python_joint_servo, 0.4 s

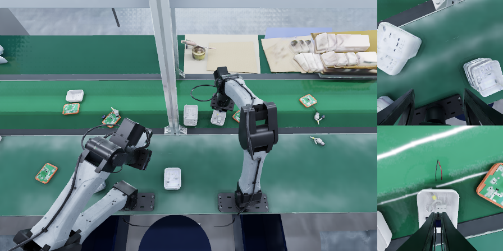R joints 11 117 92 -57 4 26, 415 -162 63, 15 -4 -99, -26 -97 0, 10. L joints -28 47 57 -81 -3 -8, 135 166 184, 31 -11 -95, -34 -94 0, 60. Camera -103 -5 866, 47 0 -88, 1 -100 1
right.servo_j([0.188, 2.047, 1.600, -0.989, 0.069, 0.448])
right.gripper.move(0.010)
left.servo_j([-0.497, 0.821, 0.997, -1.418, -0.049, -0.144])
left.gripper.move(0.060)

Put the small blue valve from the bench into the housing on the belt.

right.servo_j([0.179, 2.081, 1.595, -0.951, 0.068, 0.437])
right.gripper.move(0.003)
